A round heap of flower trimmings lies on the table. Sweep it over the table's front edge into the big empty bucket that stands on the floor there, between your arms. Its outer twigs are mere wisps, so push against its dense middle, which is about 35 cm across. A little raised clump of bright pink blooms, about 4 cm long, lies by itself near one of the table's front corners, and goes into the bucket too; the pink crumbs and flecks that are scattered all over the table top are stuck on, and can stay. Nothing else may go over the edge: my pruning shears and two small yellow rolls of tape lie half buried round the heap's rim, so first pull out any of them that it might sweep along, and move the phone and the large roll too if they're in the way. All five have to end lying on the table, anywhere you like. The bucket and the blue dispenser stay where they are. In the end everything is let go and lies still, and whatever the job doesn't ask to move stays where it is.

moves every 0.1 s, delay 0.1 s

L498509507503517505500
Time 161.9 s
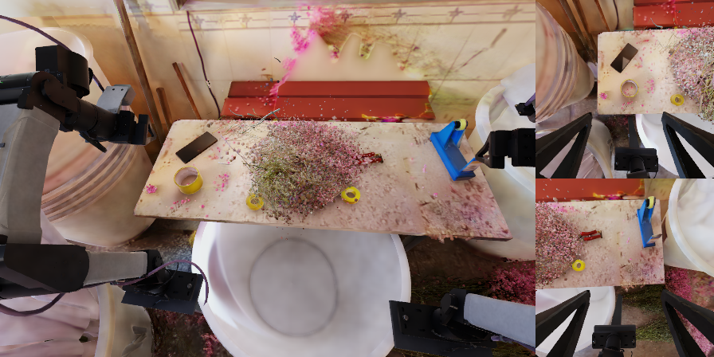C555 R612605329509588546599498485090 L409602357503586551599503489090

L496518514505534510500
L483541515501540512492
L472555515498541512492
L465568514494540512491
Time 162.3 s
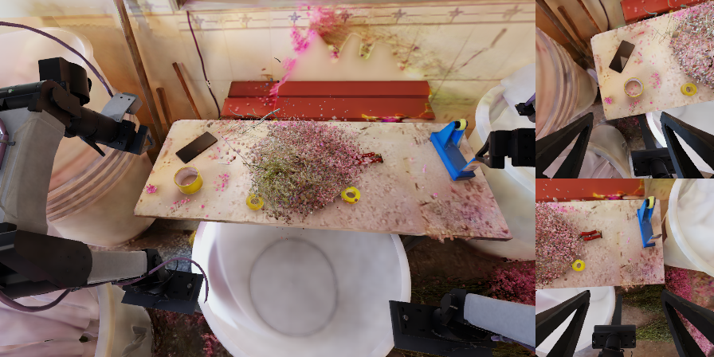C555 R612605329509588546599498485090 L404611360507587548594510467085

L464572513492541511495
L465572512492541510492
L466570511492540509494
L469569509492536506492
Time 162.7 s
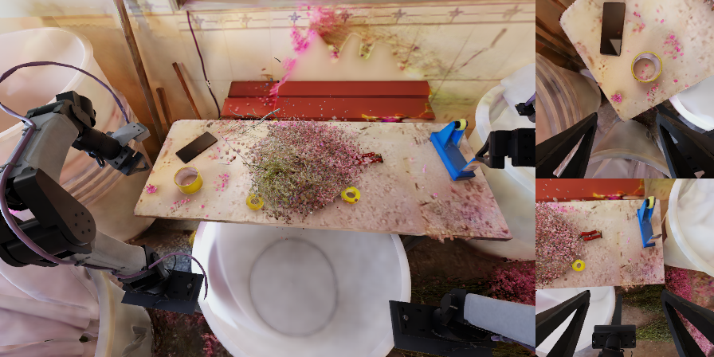C555 R612605329509588546599498485090 L391636362512594531576512436074

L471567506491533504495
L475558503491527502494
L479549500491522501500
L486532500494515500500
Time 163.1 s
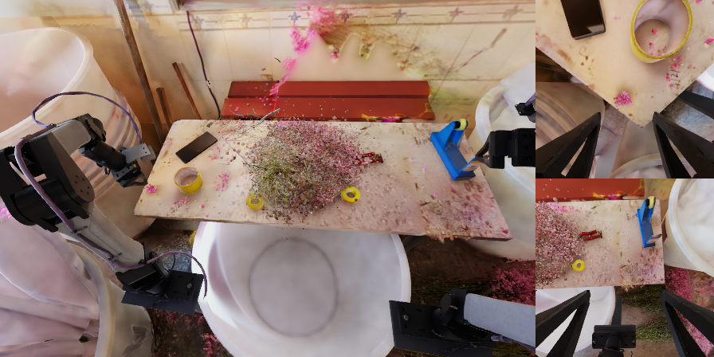C555 R612605329509588546599498485090 L381659365516597516554505416066

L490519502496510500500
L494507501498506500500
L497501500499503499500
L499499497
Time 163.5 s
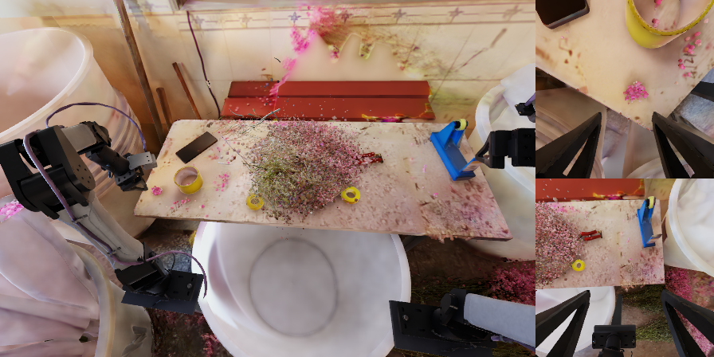C555 R612605329509588546599498485090 L378666366516598511545503411065

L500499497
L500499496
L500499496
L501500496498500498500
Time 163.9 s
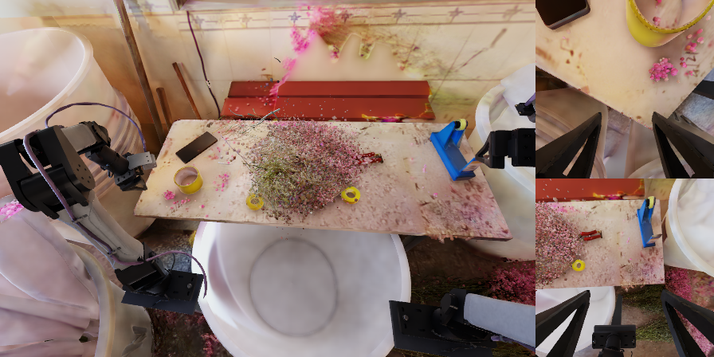C555 R612605329509588546599498485090 L378666366516598512544504410065

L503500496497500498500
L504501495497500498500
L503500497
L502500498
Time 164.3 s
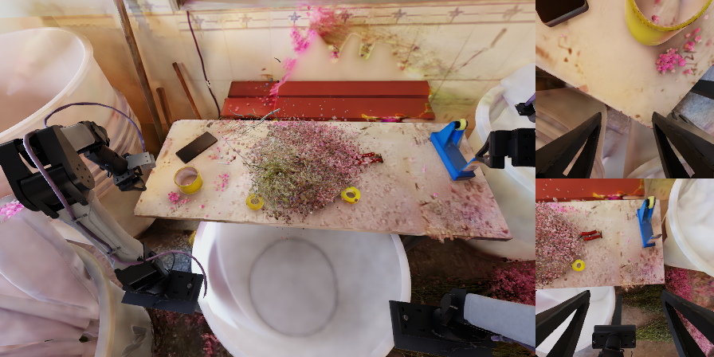C555 R612605329509588546599498485090 L378666365517598510545502410065

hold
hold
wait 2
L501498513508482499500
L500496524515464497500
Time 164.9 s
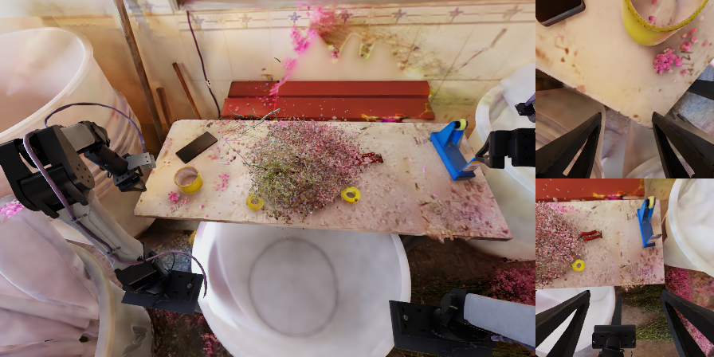C555 R612605329509588546599498485090 L378666365517598510545501411065

L508494517519451496493
L514488508521445495493
L517483501522442495493
L516482501523441495500
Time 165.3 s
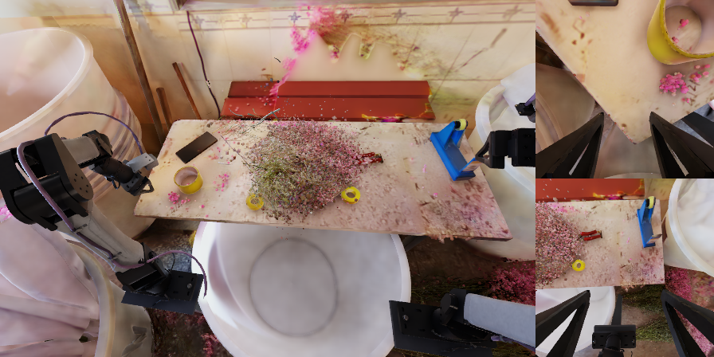C555 R612605329509588546599498485090 L382668363513596525578505438058

L516486499522441495494
L514490495521440496500
L515491493520444497494
L516491492520449498500
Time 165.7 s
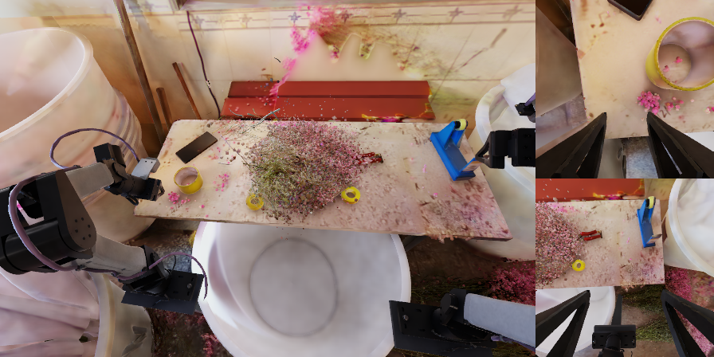C555 R612605329509588546599498485090 L392667356501591541599505486051

L515491496519459499500
L514491499517468500500
L509492503515477500500
L505492505512485501500
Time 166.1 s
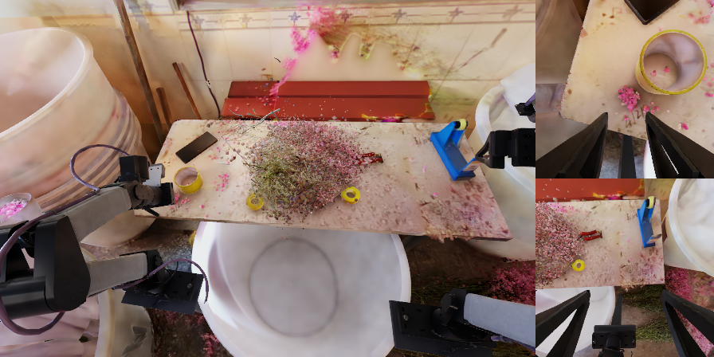C555 R612605329509588546599498485090 L402667352490587548599502517048

L498492507510489502500
L495491508509492502500
L494491507509494503500
L494492507508495503500
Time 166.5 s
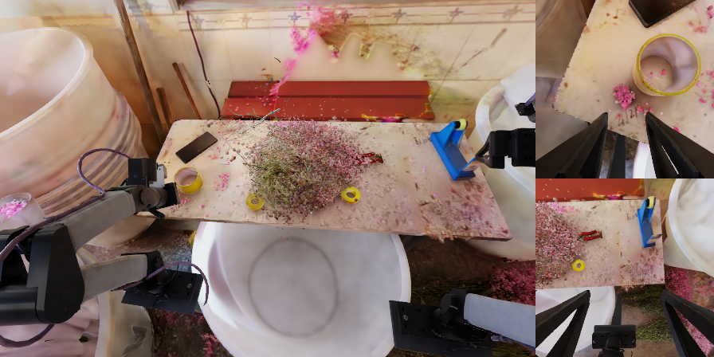C555 R612605329509588546599498485090 L404667351487586550597501525048

L495492507508496503500
L495492507507497503500
L496493506506498502500
L497495505505498502500
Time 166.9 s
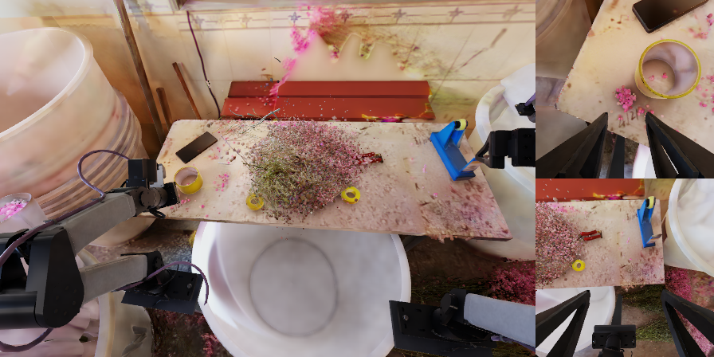C555 R612605329509588546599498485090 L403666352484584552596501527048

L498498503503499501500
hold
hold
hold
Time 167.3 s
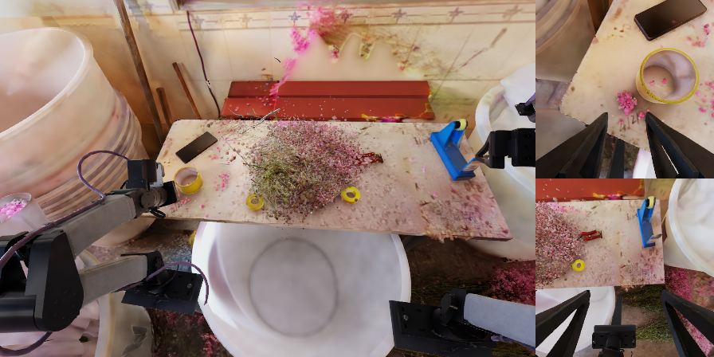C555 R612605329509588546599498485090 L402665353482582555596501529048

hold
hold
L499504515505501500500
L498507530511501500500
L497521528507501500500
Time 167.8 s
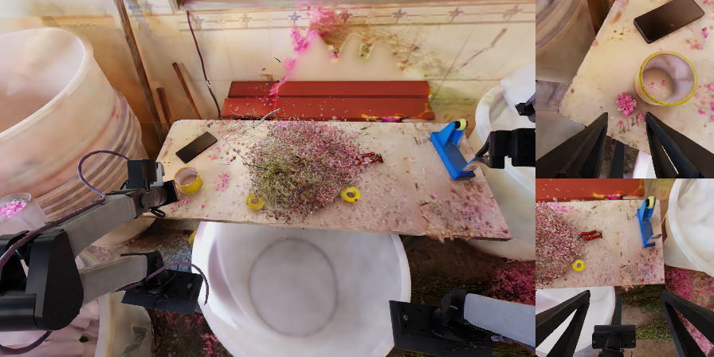C555 R612605329509588546599498485090 L402666355482580557596501529048

L497528521503501500500
L497528511499501500500
L498526504497501500500
L499516502
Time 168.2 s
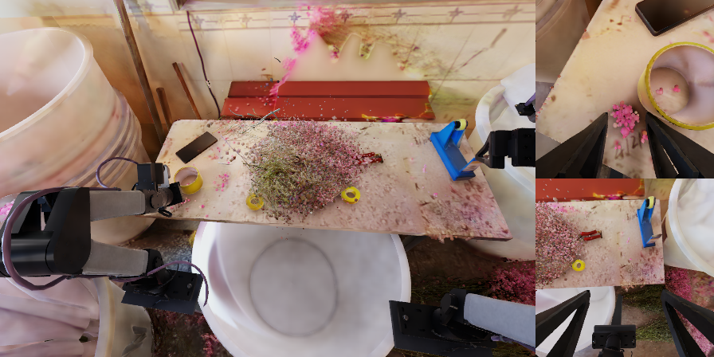C555 R612605329509588546599498485090 L402676359482581555596502529048

L499508502
L500510490494501499463
L500517476487501498463
L501501482490501499479
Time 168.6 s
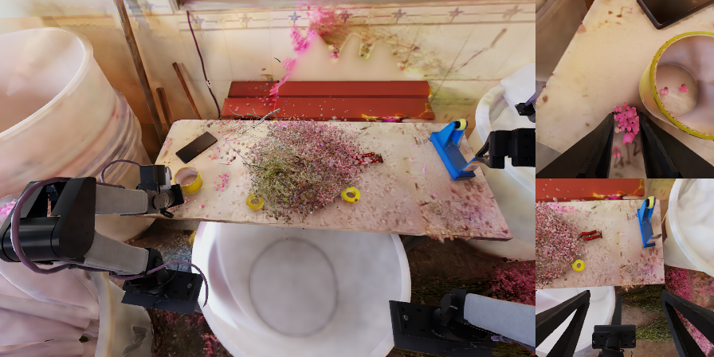C555 R612605329509588546599498485090 L401679358482582554596502529029

L501482492495502499486
L501471502500502499486
L500465512505502499486
L500478509
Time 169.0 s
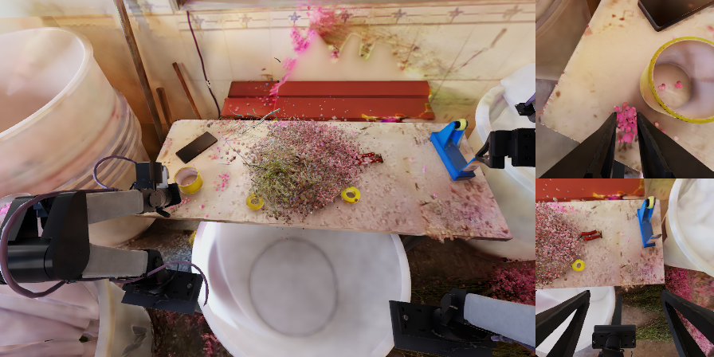C555 R612605329509588546599498485090 L401673358481582554596502529026

L501492502
L501500498496501499490
L501500499497502499490
L501499501
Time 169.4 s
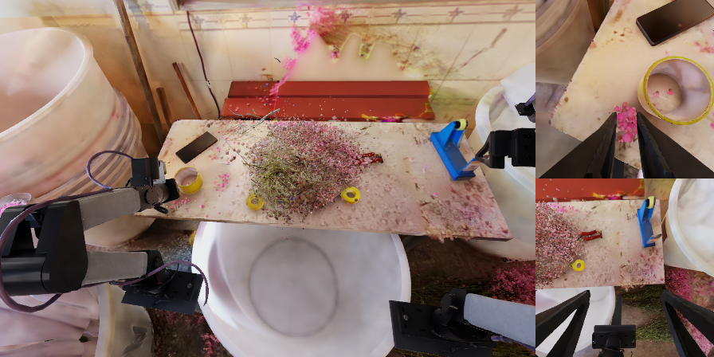C555 R612605329509588546599498485090 L401670358481581556595502530026

L502498503
L501497503
L501499502
hold
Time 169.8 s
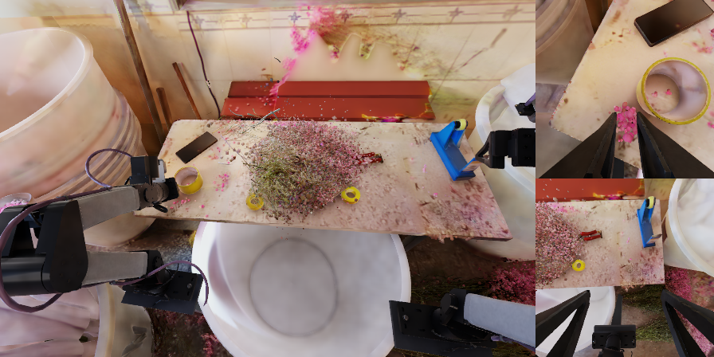C555 R612605329509588546599498485090 L401669359482581556596501528026

L500502499
L500502499
hold
hold
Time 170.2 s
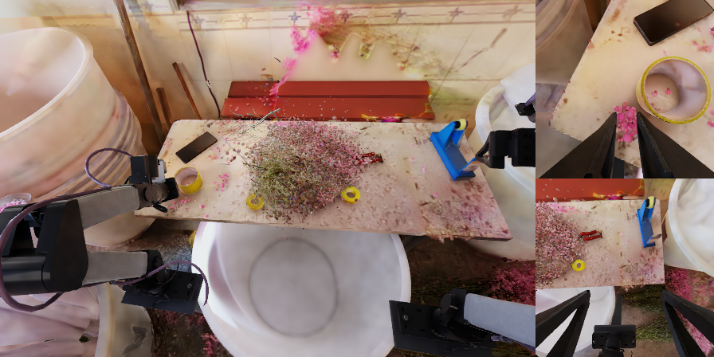C555 R612605329509588546599498485090 L401669359483582555596501528026

hold
L507500478491500501490
L514499456483501502490
L537490455485508502490
L555482462490513502490
L568488467491517502490
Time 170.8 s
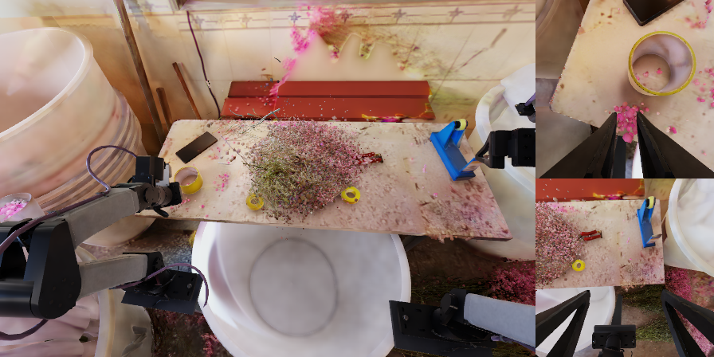C555 R612605329509588546599498485090 L410667351487587548598504519025

L571495467490517502490
L571503463488518503490
L571507462488519503490
L569511457489520502490
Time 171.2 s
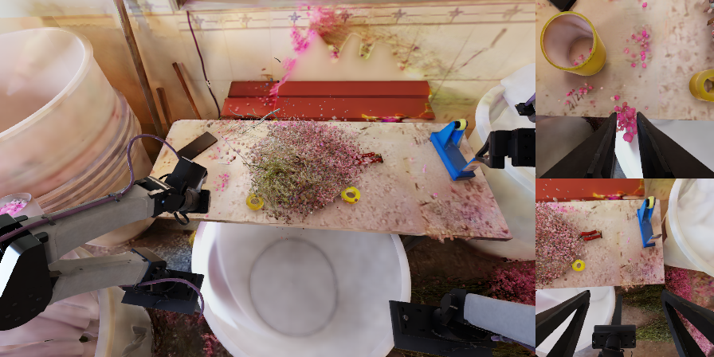C555 R612605329509588546599498485090 L438664342501591541599505489025

L567513454490521501490
L567517448491524499490
L568521444491527496490
L557533446491528497490
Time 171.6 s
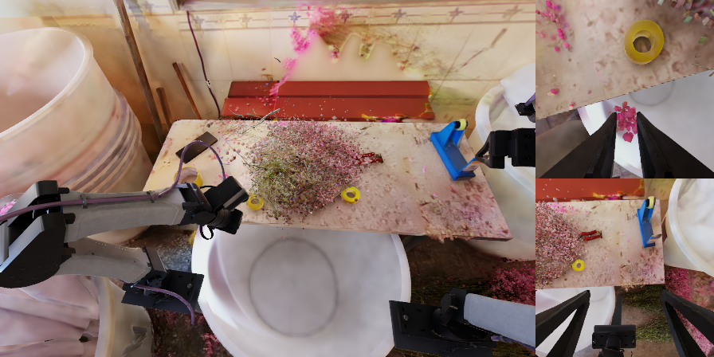C555 R612605329509588546599498485090 L461669326509595529591504458025

L546544450491528498490
L524551464491522502490
L506554475492517506490
L493544484494510507490
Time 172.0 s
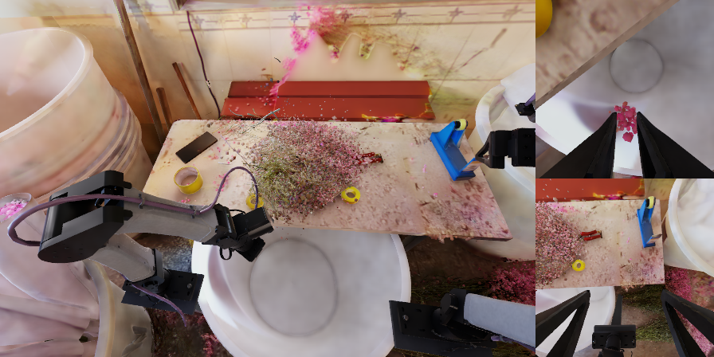C555 R612605329509588546599498485090 L474683311514598516576500435025

L488534489495507506490
L491518493497504503530
L493509495498503502530
L494505495499502501522
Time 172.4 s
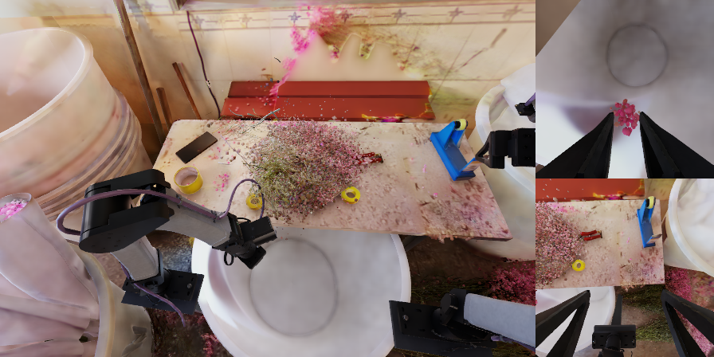C555 R612605329509588546599498485090 L473693309510599511571501430043

L493504495
L492504496
L490505495499500503500
L491504496499500503500
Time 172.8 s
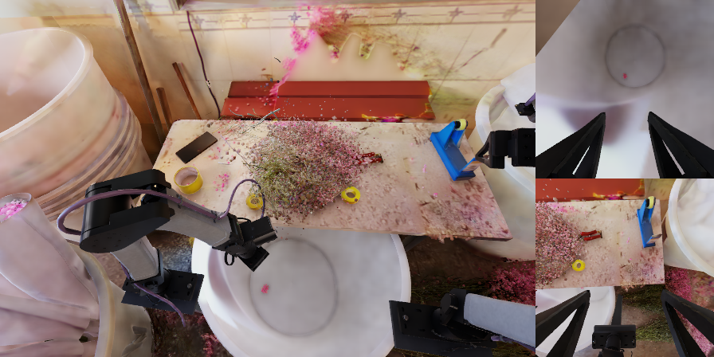C555 R612605329509588546599498485090 L474693309511599511571500429055

L493503497
L496502498
L497501499
L497501499
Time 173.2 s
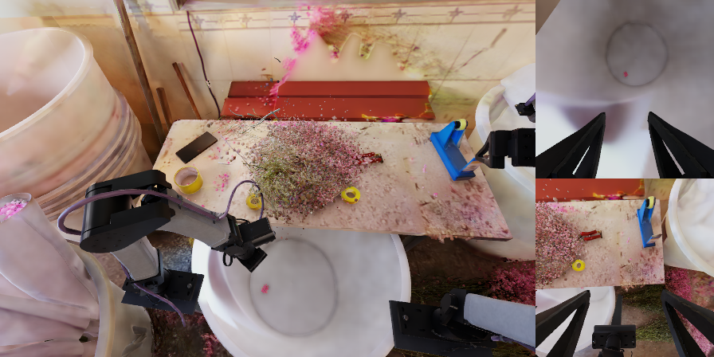C555 R612605329509588546599498485090 L472694308509599510571501429055

L498500500
hold
hold
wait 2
L487487495499500506500
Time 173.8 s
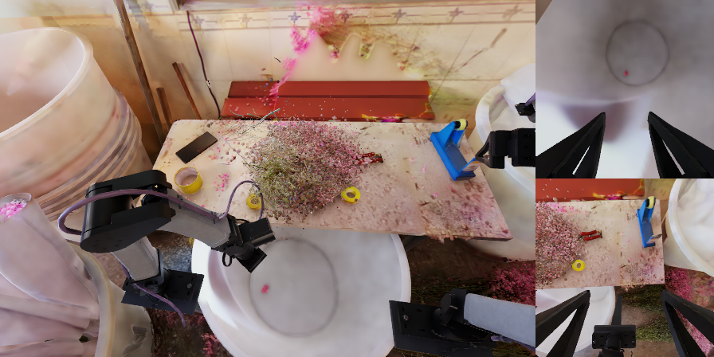C555 R612605329509588546599498485090 L471694308508599510571501429055

L474474491497500512500
L482457497500500508500
L498444504503499501500
L511434508509503491500
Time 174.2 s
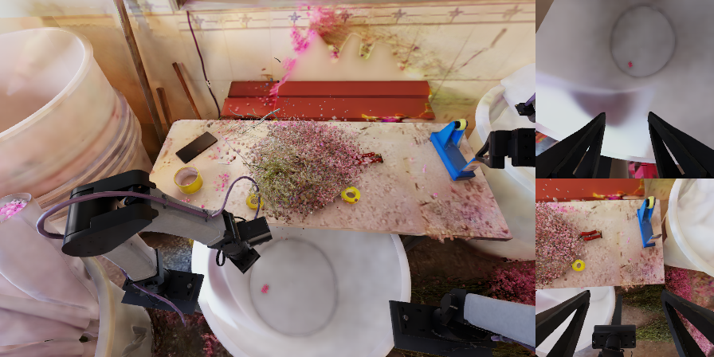C555 R612605329509588546599498485090 L466687306501600507570505429055

L513430507513506486500
L524427512517513477500
L537427519520517470500
L537442542522516468510
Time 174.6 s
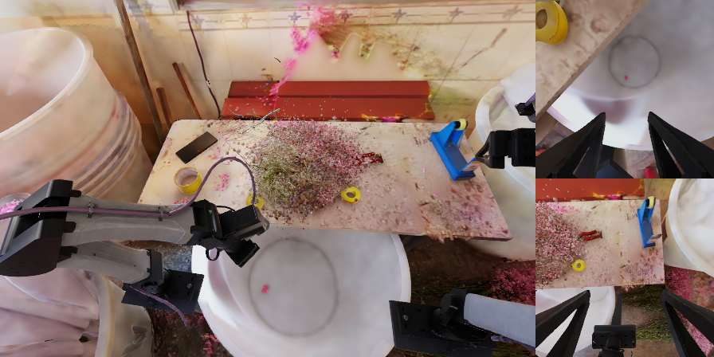C555 R612605329509588546599498485090 L471667308519597517566500425055

L533456560524513468510
L515480576523507473515
L502496578521504479510
L499502568517503484511
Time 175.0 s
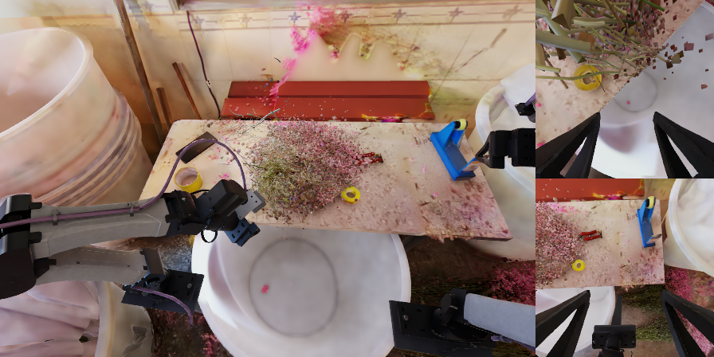C555 R612605329509588546599498485090 L473660325541585532562499422071

L501502559515502486506
L505499542511503489506
L504497532509502491500
L509490521508503492500
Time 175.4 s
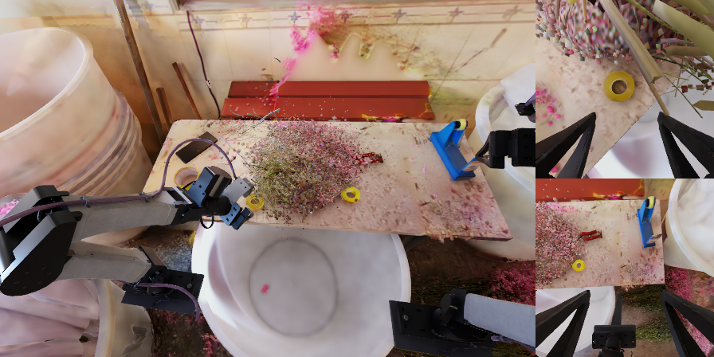C555 R612605329509588546599498485090 L467667340544581538565500424081

L510487514507503493500
L510487510507503494500
L509488509506502494500
L508488509506501495500
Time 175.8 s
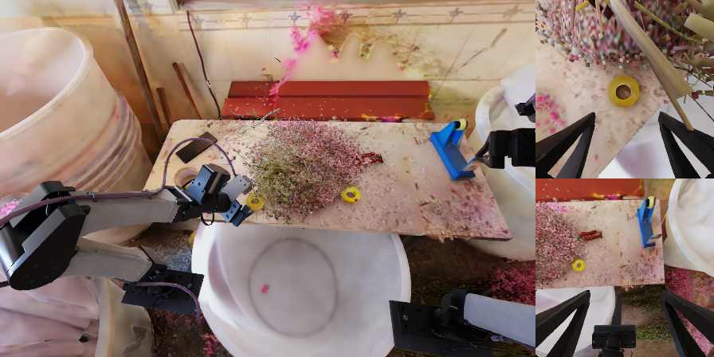C555 R612605329509588546599498485090 L467667342546580539564500423082

L508489508505501495500
L506490507504501496500
L505492505503501497500
L503494504502500498500
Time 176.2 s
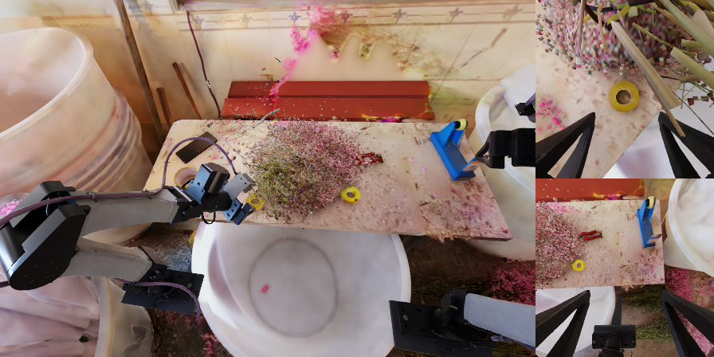C555 R612605329509588546599498485090 L469666344549577541564501423082

L502496502
L501497501
L501497501
L500498501
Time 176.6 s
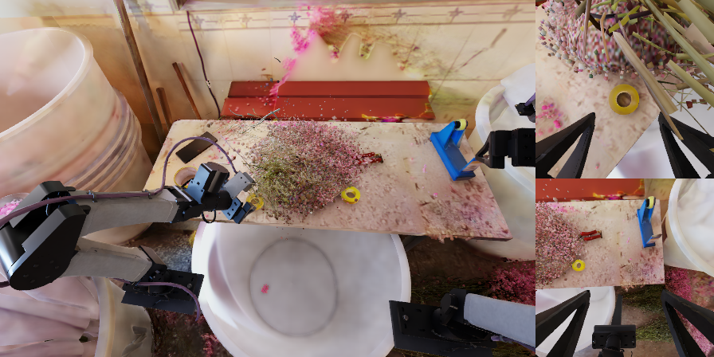C555 R612605329509588546599498485090 L469665344550576542563501423082

L500498500
L500498500
hold
hold
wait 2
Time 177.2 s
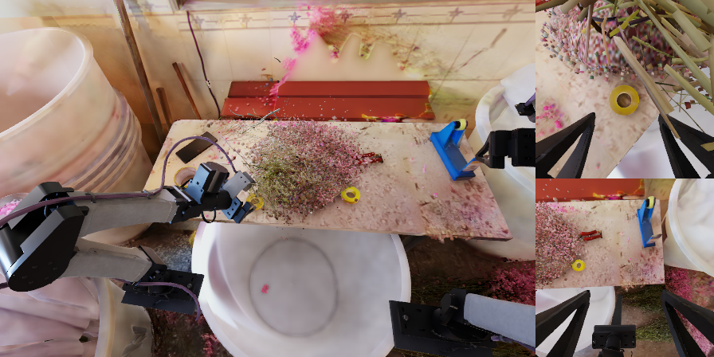C555 R612605329509588546599498485090 L469664344550575542563501423082

L510505511503500497500
L520509521507500494500
L521522521505500496500
L517530516502500498500
L512528510500500500500
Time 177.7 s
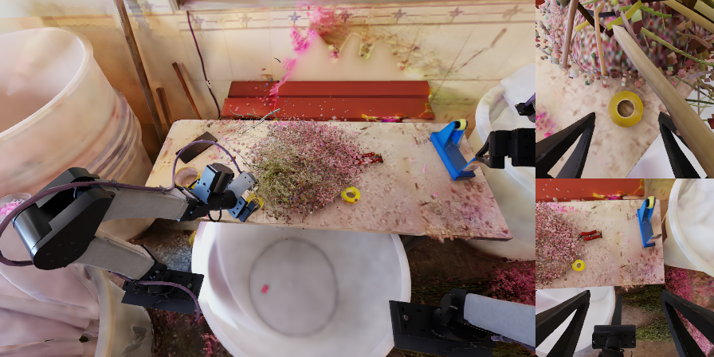C555 R612605329509588546599498485090 L472670348551575543563501423082

L508526506499500501500
L506515505
L506506505
L506500504
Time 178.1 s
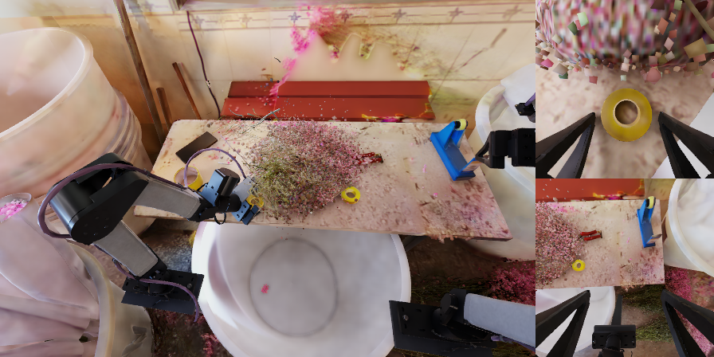C555 R612605329509588546599498485090 L473678349549577541563501423082

L505500503
L504502502
L503503501
L502503501
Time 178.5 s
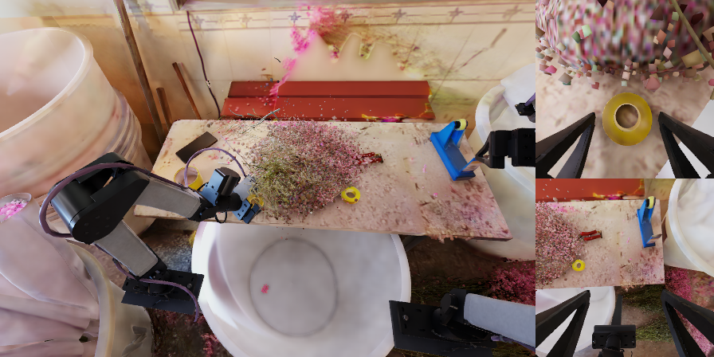C555 R612605329509588546599498485090 L474678350550576542563501423082

L501502500
hold
hold
L498503498499500501464
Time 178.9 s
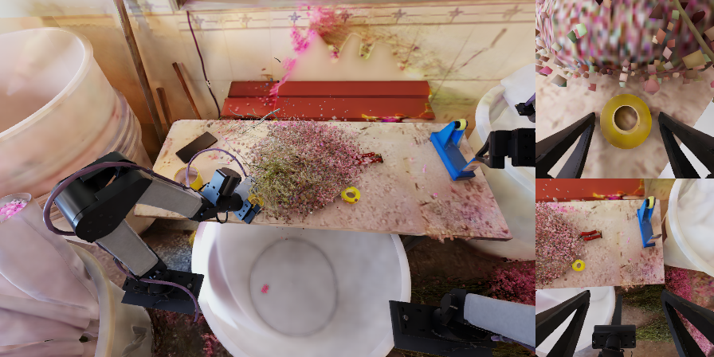C555 R612605329509588546599498485090 L475678350550576542563501423082

L496506495497500503464
L481508481494500506480
L467509467490500509487
L468490470493500506487
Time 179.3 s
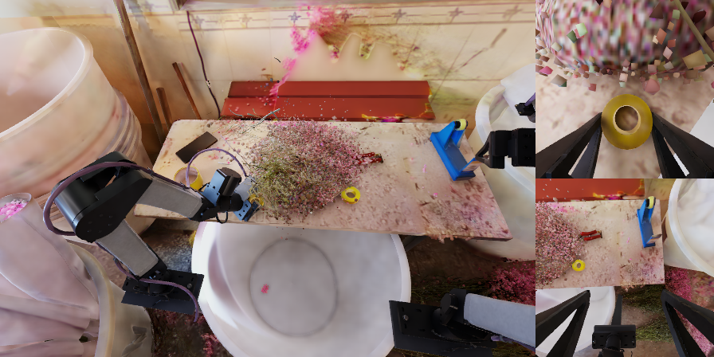C555 R612605329509588546599498485090 L474678349550576542563501423059

L475471479497500502487
L488464492501500499490
L494468498503500498490
L495485498
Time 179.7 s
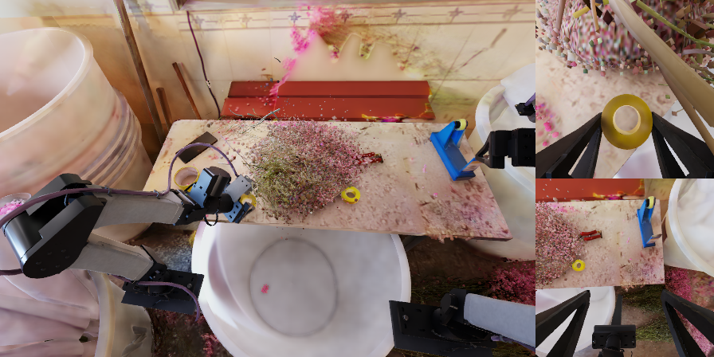C555 R612605329509588546599498485090 L469668345550575543564501423059

L495495497
L495499497
L496498499
L497497500
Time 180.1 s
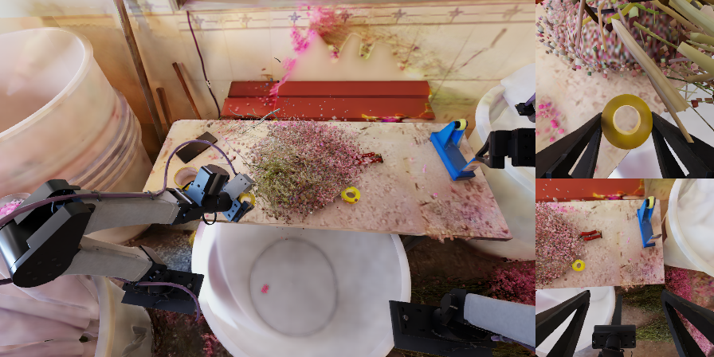C555 R612605329509588546599498485090 L469667344550576542564501423059

L497496500
L498496500
L499496501
L500498500
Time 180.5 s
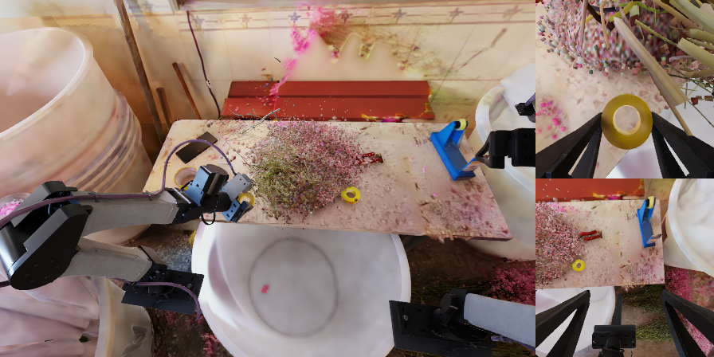C555 R612605329509588546599498485090 L468666344549576543564502423059

hold
hold
hold
L500499507500507499490
L498500513500514499490
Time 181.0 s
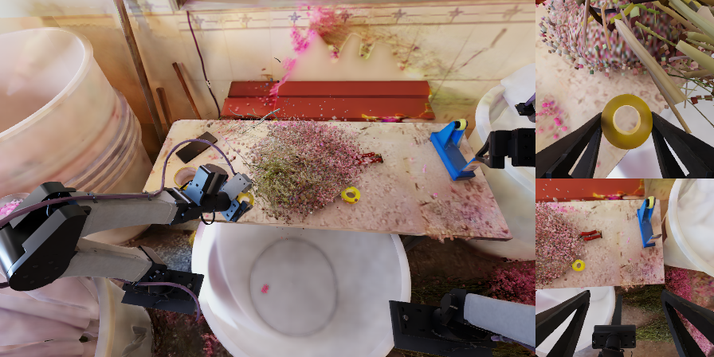C555 R612605329509588546599498485090 L468666344550576542563502423059

L488502534499512499490
L480508546498509501490
L475511554496506501490
L474511555496505501490
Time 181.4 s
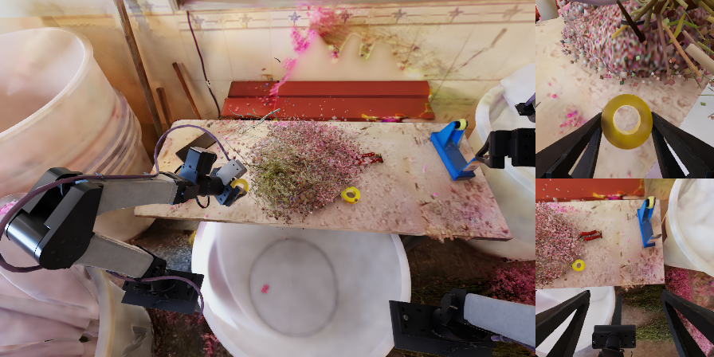C555 R612605329509588546599498485090 L462665359552575541561502421059

L475510557496505500490
L475510557496504500490
L478509556497504499490
L480508555499503499490
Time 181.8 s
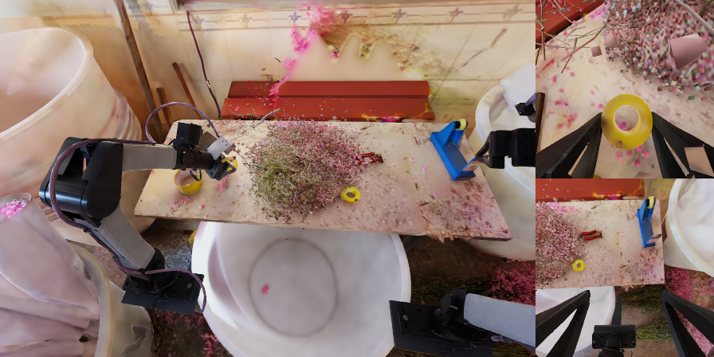C555 R612605329509588546599498485090 L451665383550575543562503422059

L486513543500503498490
L491520533500502498490
L497532514497502499490
L500539504496502499490
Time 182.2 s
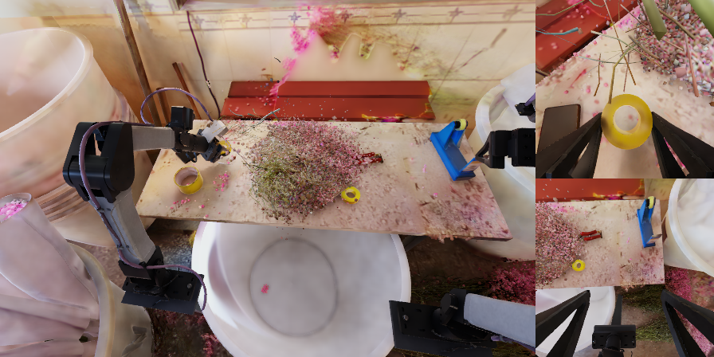C555 R612605329509588546599498485090 L445666400550573546563506422059

L502538496495502499490
L502534494495502499490
L502525493496502498490
L502519493497501498490
